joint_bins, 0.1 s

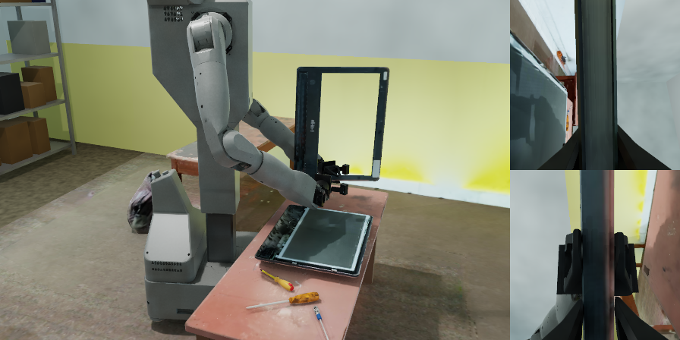R joints -13 -36 54 71 -100 -36 44, 465 -52 178, 25 97 0, 0 0 -100, 26. L joints 10 22 -43 -69 97 30 32, 515 -44 178, 43 -90 0, -1 -1 100, 26. Torso joints -328. Base. Camera 325 -1916 893, -8 94 -34, 100 9 0

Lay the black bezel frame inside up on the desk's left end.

128 128 128 128 128 128 128 159 128 128 128 128 128 128 128 0 128 128 128 128
